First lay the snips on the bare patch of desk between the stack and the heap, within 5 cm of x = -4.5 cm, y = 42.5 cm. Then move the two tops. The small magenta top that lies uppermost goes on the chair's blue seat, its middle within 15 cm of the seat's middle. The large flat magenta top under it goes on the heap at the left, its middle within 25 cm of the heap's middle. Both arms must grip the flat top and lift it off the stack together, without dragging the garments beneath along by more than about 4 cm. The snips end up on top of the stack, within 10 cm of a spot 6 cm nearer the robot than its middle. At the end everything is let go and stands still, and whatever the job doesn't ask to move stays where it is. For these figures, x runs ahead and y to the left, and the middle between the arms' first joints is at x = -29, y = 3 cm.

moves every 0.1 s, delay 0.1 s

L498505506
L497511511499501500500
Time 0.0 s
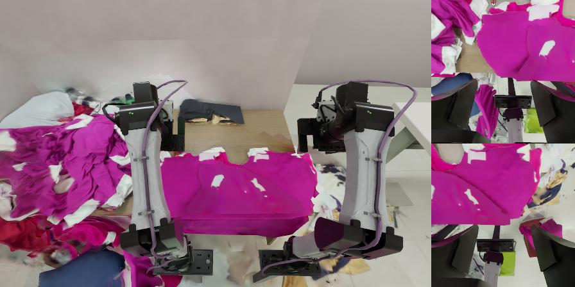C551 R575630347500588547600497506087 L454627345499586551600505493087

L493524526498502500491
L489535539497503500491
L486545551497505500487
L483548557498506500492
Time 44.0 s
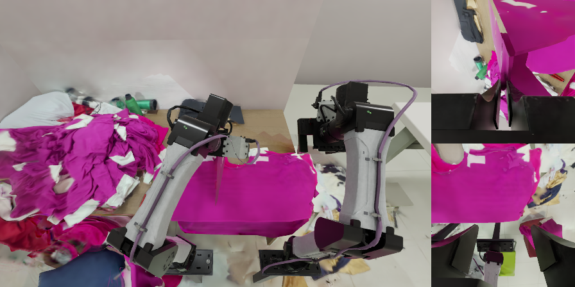C551 R575630347500588547600497506087 L490618353510582556480557420009

hold
hold
hold
hold
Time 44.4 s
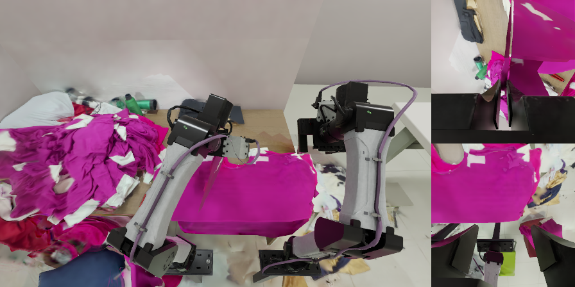C551 R575630347500588547600497506087 L490618353510582556480557420009

hold
hold
hold
hold
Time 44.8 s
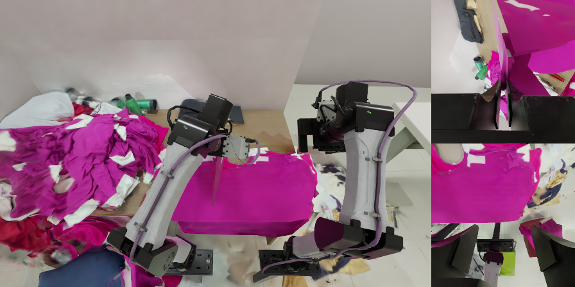C551 R575630347500588547600497506087 L490618353510582556480557420009

L494499500500498500493
L488498500501497500493
L476496499502493501493
L464494499503489501493
L448491497505485502493
L437488494506482502493
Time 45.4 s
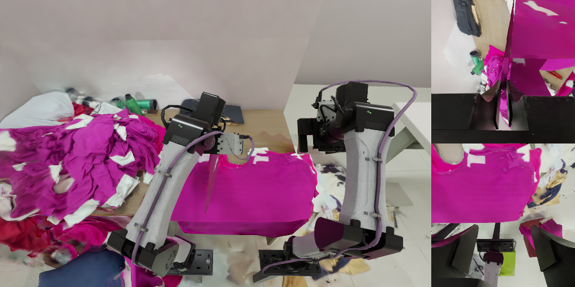C551 R575630347500588547600497506087 L483618355505582557488557419009

L425485491508479503493
L419484490509477503493
L417486487508476503493
L417488486507476504493
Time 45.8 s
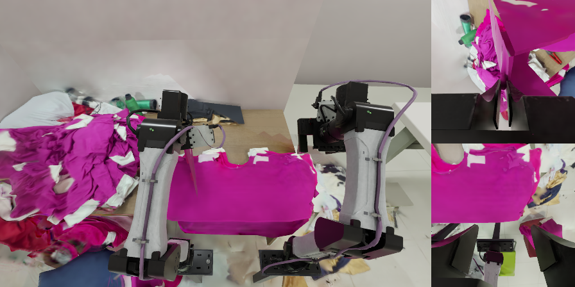C551 R575630347500588547600497506087 L456614353487578561511562423009

L420490481507476504493
L422491478507477504493
L425495472506477503493
L426497469505477503493
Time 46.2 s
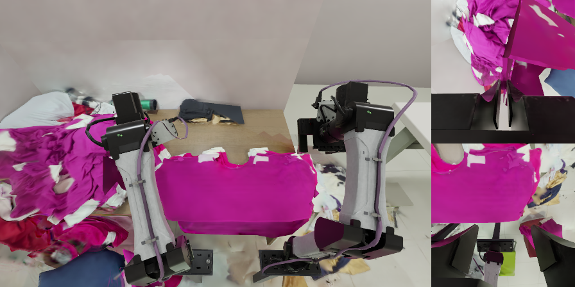C551 R575630347500588547600497506087 L423612342462574556536567436009

L429502464503477503493
L428506460501476503493
L429513452499475501493
L432516450499476500493
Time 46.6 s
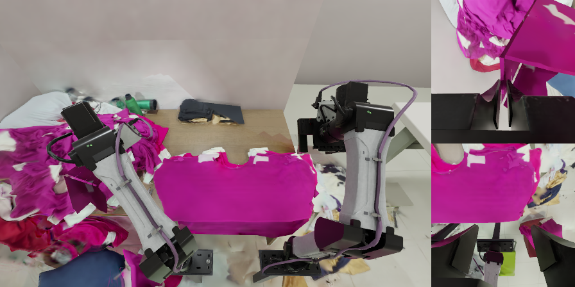C551 R575630347500588547600497506087 L399613327446572543554569452009

L437519447499477500493
L442522446500478499493
L448529445499479497493
L452533443500480495493
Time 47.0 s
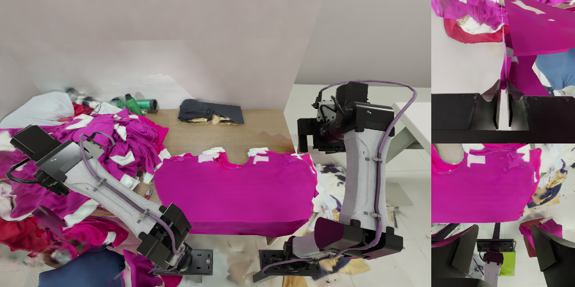C551 R575630347500588547600497506087 L379620306439575524569566469009

L459541442500481493493
L464547440500481491493
L471553440500482489493
L475556440500483488493
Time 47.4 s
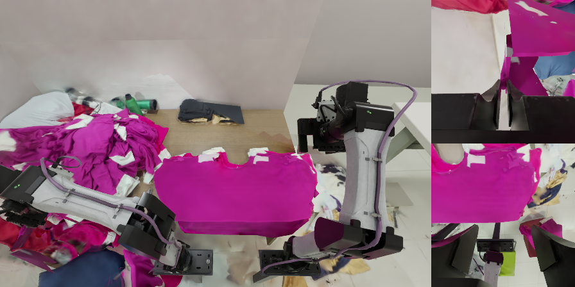C551 R575630347500588547600497506087 L366635285443582508581558486009

L480559441501484487493
L484560443501484487493
L489563446501486487493
L493565449502487487493
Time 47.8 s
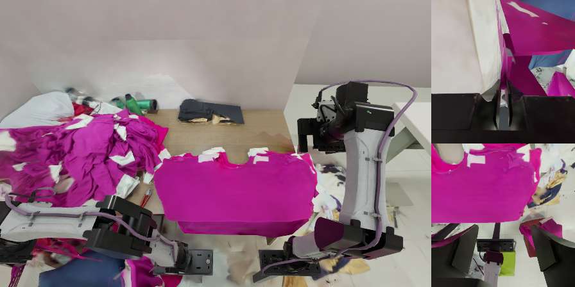C551 R575630347500588547600497506087 L359652266453589499589547501009

L500566454502488488493
L504567457502489488493
L511569463502491489493
L513570466503492490493
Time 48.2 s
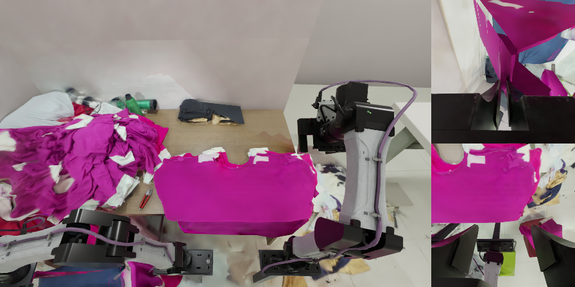C551 R575630347500588547600497506087 L357673250465594494593535514009

L518571469503494490493
L518570472503495491493
L519570475503496492493
L520581481506498491493
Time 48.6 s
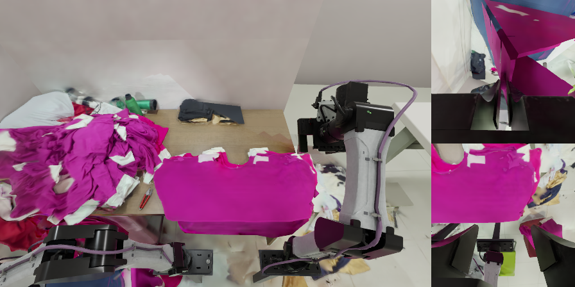C551 R575630347500588547600497506087 L362691237474596490593528524009

L521584488507500491493
L524578489507500490492
L530585497508501488492
L534594503509502486492
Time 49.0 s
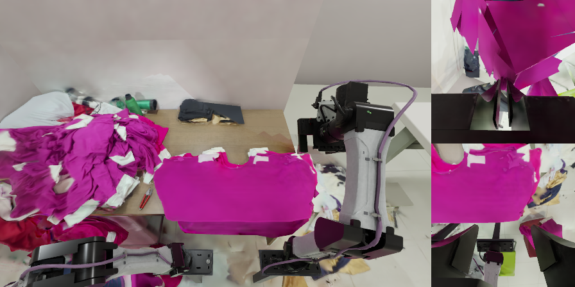C551 R575630347500588547600497506087 L363705225474596487591529530010

L535592516511504485492
L535583523512505485492
L523551512507504492492
L511530505503503497492
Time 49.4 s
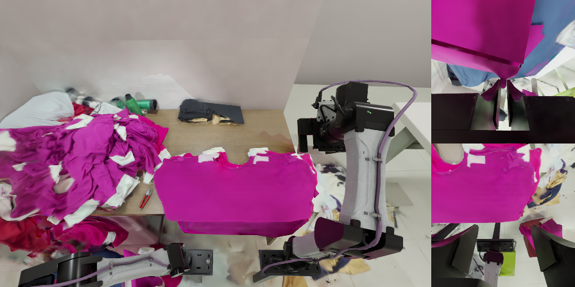C551 R575630347500588547600497506087 L371732226486599494594515531009

L509523505503503498492
L514524506504502496492
L517521507504502494492
L519517508504501494492
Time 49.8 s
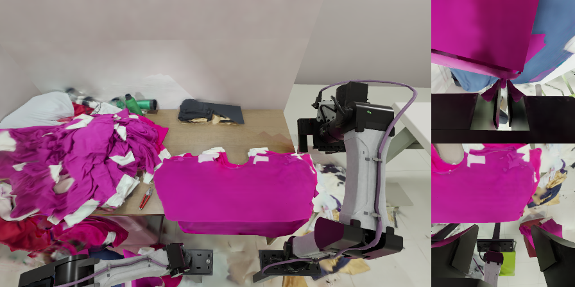C551 R575630347500588547600497506087 L368736225483598493594518529009

L519514508504501493492
L520513508505501493492
L520514508505501493492
L520514508505501493492
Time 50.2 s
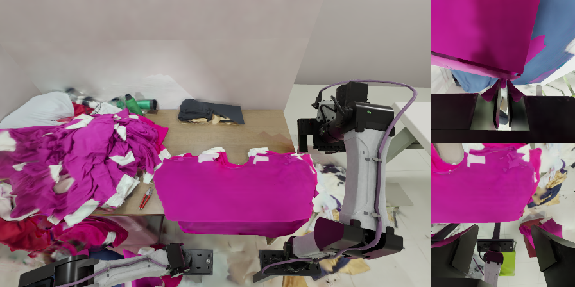C551 R575630347500588547600497506087 L368736225483598493594519529009

L519513507504501493492
L516510506503501494492
L512506505503500496492
L509502504502500497492
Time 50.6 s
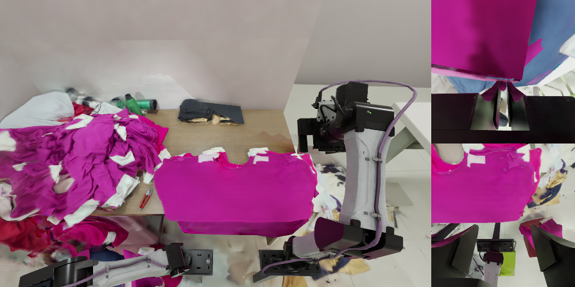C551 R575630347500588547600497506087 L371739226485599495595515529009

L507502503502500497492
L504500503
L502500502
hold
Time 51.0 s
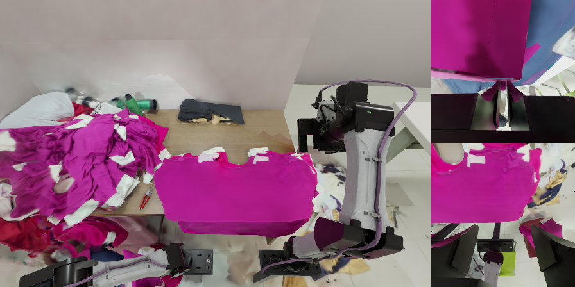C551 R575630347500588547600497506087 L373740227489599497595512529009

L498499500
L498499500
L497499499
L497499499
L497499499
L497499499
L497499499
L497499499
L497499499499500501532
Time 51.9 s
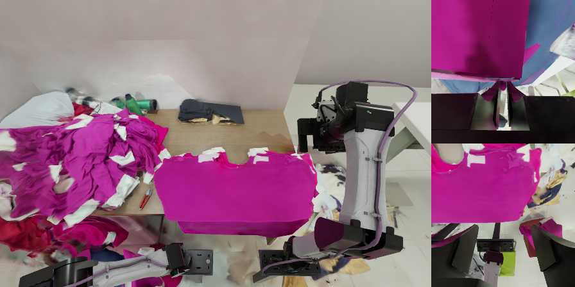C551 R575630347500588547600497506087 L373740227489599497595511529009

L497499499499500501532
L497499499499500501524
L498499499
L497499499
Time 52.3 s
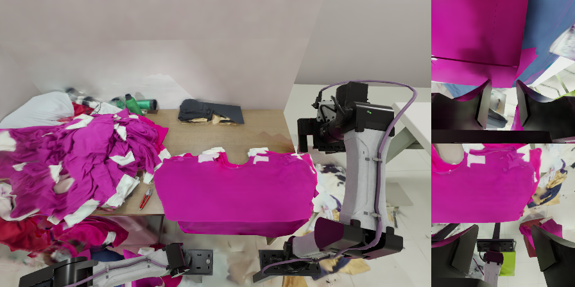C551 R575630347500588547600497506087 L373740227489599498595511529040

L498499499
L498499498
L498499498
L498499498
L498499498
L498499498
L499499498
L499499498
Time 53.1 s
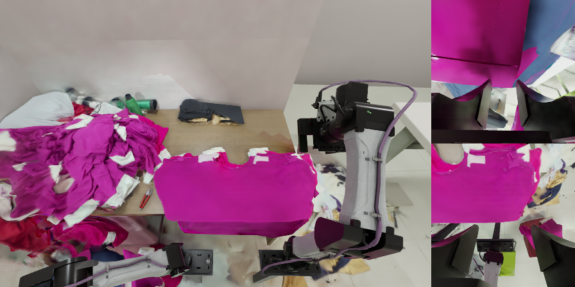C551 R575630347500588547600497506087 L373740227488599498595512529040

hold
L500490500500498500500
L500481500501497500500
L500457503502494499505
L500434505503491499505
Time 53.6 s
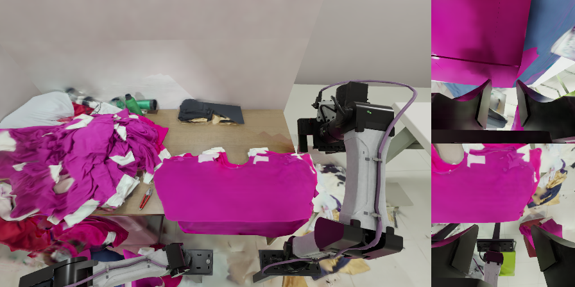C551 R575630347500588547600497506087 L373740227489599498595511530041

L497412512503489499505
L497402519502487500500
L503407535504487497500
L512417549505486494500
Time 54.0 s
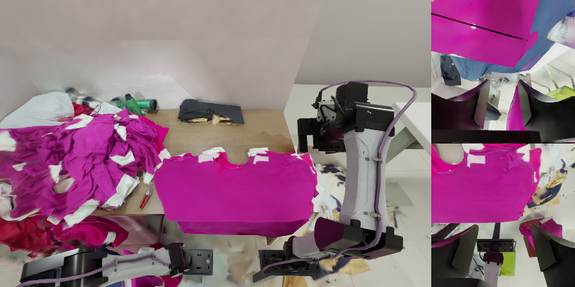C551 R575630347500588547600497506087 L370717228486599497591514539046

L518427558506485492500
L521430561506484492500
L521430563506484493500
L521429563505483494500
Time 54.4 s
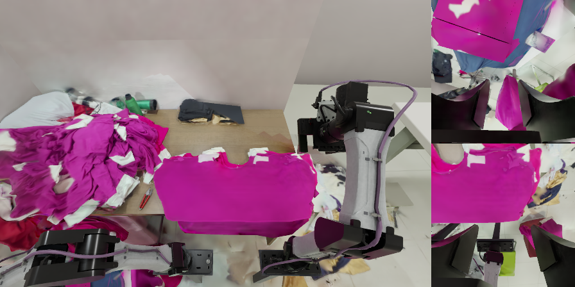C551 R575630347500588547600497506087 L369697245490599500587509548046

L524430564505483494500
L528433566505482494500
L535438568505482493500
L540442569506481493500
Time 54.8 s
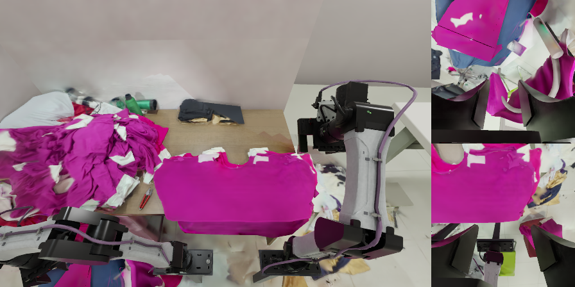C551 R575630347500588547600497506087 L370680265492600502581505558046

L546447570506481494500
L549450570506481494500
L553455570506481495500
L554459570506481495500
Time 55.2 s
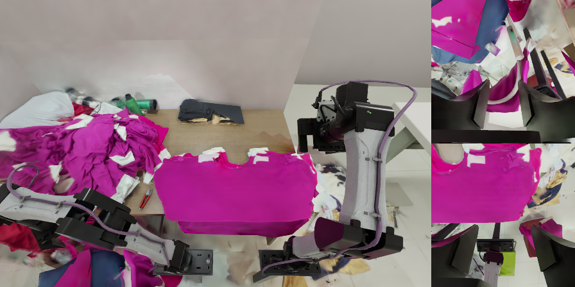C551 R575630347500588547600497506087 L381667290496600505572500569046

L557465569506481495500
L557468568506481496500
R497504504499497499500 L559472566506481496500
R494507508499493497500 L559473565507480497500
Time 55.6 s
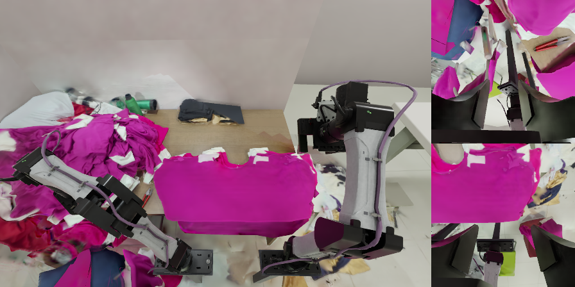C551 R575630347500588547600497506087 L394662310498600507565496576046

R487517518497484493492 L560475563507480497500
R482527528495476490492 L560476562507480497500
R479535538494470487487 L562479560506480496500
R480539543494467485491 L562481558507480496500
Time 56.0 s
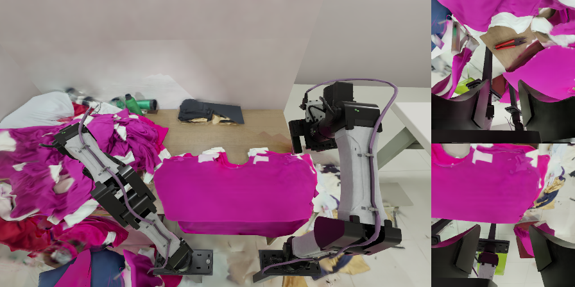C551 R569635350496590544597494522079 L412660332499599510555492583046

R480538544495465483488 L563485556507480496500
R480537544496463483492 L563488555507479497500
R480537543497463483488 L562492555507480497500
R480538542496462483492 L561496555508480497500
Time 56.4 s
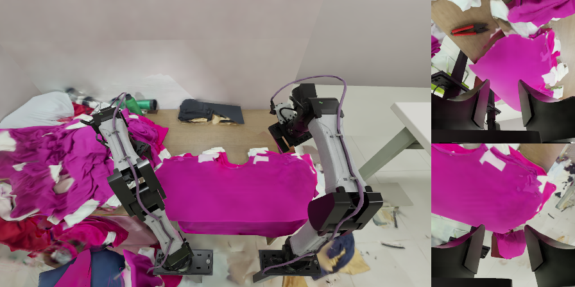C551 R560649362493594534579484560062 L436659352500599513542488590046

R481539540496462483491 L560503553507480497500
R482540539496462483495 L559511552507479497500
R485540537497461483493 L557526546505480497500
R487540535498461484500 L555539539504480496500
